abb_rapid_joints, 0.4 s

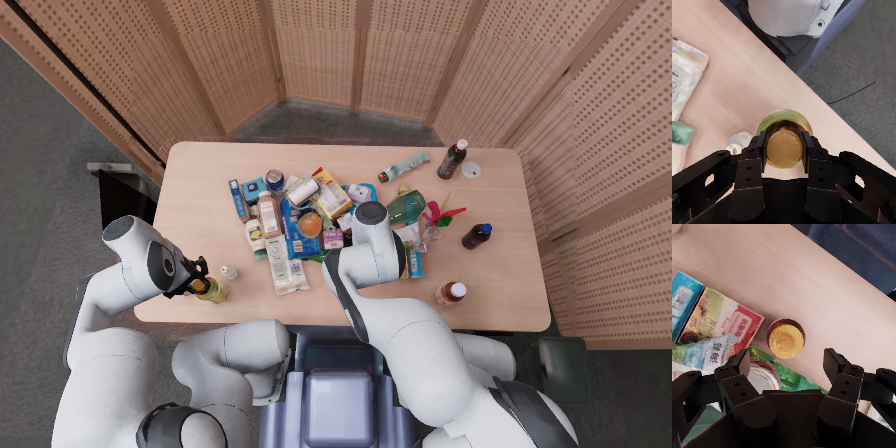R joints -5 -33 45 -163 28 127 114, 252 -75 162, -11 -8 -99, -57 83 0, 67. L joints 16 -41 33 -168 21 114 117, 174 420 185, -17 -17 -97, -70 72 0, 29. Camera 3 18 1154, 36 1 -93, 3 -100 0
T_ROB_R: MoveAbsJ [-5.1,-32.6,44.7,-163.3,27.8,126.8,114.3], vmax, fine, tool0;
T_ROB_R: g_MoveTo 66.5;
T_ROB_L: MoveAbsJ [15.5,-41.5,32.5,-167.6,21.4,114.4,117.2], vmax, fine, tool0;
T_ROB_L: g_MoveTo 28.9;

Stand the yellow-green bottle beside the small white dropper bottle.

T_ROB_R: MoveAbsJ [-5.3,-31.4,45.5,-164.0,28.2,128.6,114.4], vmax, fine, tool0;
T_ROB_L: MoveAbsJ [15.4,-41.5,32.4,-167.5,21.4,114.3,117.0], vmax, fine, tool0;
T_ROB_L: g_MoveTo 56.8;
